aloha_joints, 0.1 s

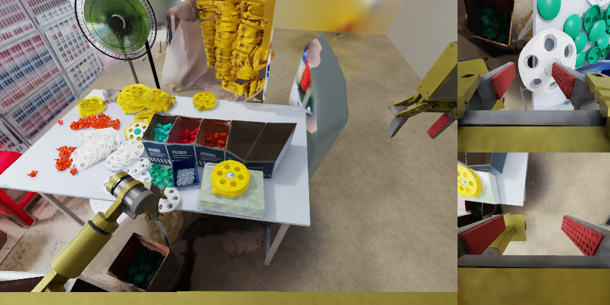R joints -19 69 -121 100 75 -142 -115, 425 -425 477, -1 1 -100, -4 -100 -1, 83. L joints -93 -96 127 -100 12 90 -119, 473 262 30, 31 -4 -95, 94 -10 31, 59. Torso joints 268. Base. Camera 60 0 831, 66 0 -75, 0 -100 1
[-1.627, -1.679, 2.224, -1.746, 0.208, 1.579, -2.082, 0.71, -0.328, 1.198, -2.114, 1.744, 1.317, -2.477, -2.013, 1.00, 0.268, 0.000, 0.000, 0.000]

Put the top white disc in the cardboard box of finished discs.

[-1.627, -1.679, 2.225, -1.745, 0.208, 1.579, -2.088, 0.34, -0.328, 1.198, -2.114, 1.744, 1.317, -2.477, -2.013, 1.00, 0.268, 0.000, 0.000, 0.000]
